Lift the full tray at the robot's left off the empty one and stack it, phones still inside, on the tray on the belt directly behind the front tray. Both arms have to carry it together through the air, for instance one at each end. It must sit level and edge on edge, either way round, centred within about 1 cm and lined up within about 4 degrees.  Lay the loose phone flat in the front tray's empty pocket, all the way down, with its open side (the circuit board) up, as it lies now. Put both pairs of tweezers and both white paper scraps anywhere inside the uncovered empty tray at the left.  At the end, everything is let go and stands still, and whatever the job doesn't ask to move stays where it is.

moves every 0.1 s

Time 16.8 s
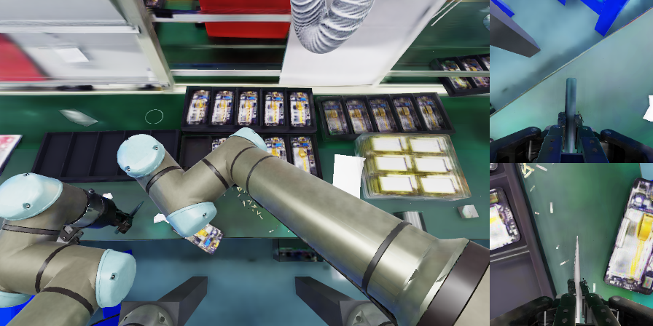C569 R452662287500600500472500404007 L409662267500600500418500557012

R470501546500537500493 L460500528500492500490
R462500558500547500493 L447500535500490500490
R461501560499549500493 L444499538500490500490
R460502561499550500493 L441500539500489500490
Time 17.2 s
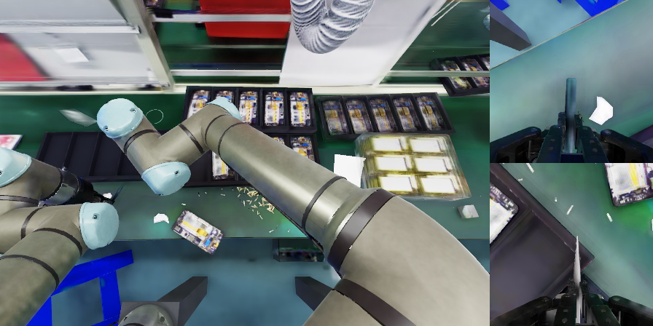C569 R439661307500600500424500435007 L390662280500600500411500547012

R460503561500549500493 L441500540500490500490
R466511552500542500493 L441500539500489500490
R472520544500535500493 L442500539500490500490
R486526523499519500493 L442500539500489500490
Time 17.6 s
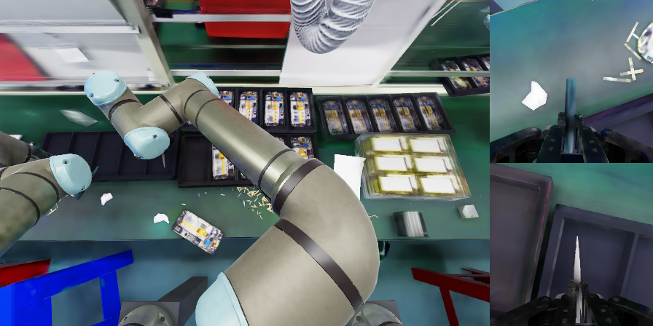C569 R427665325499600500402500480007 L369662295500600501406500534012

R494524510500508499493 L442501539499489500490
R501515500 L441500539499489500490
R501508500 L441501539500489500490
R500502499 L443502538500490500490
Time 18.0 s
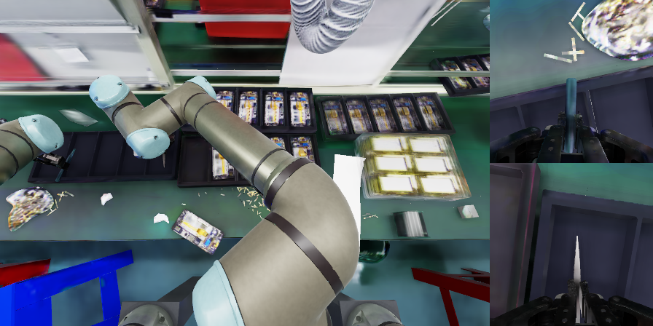C569 R426670326500600501401500483007 L347661310500600500402499521012

R500502500 L445504537500490499490
L458514528499492499490
L468523521500494500490
R501502499 L486526509
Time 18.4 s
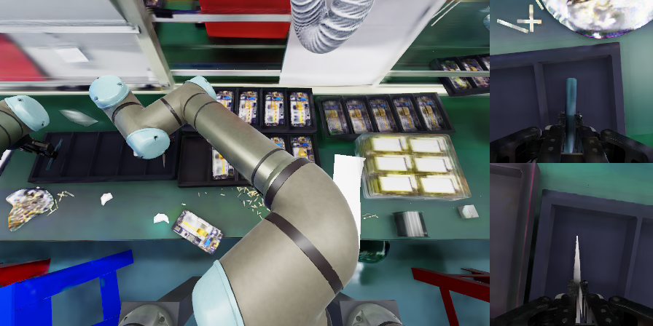C569 R426670326500600501401500483007 L333667320500600500401500511011

L493520504
L501511499
L501506499
L501502499
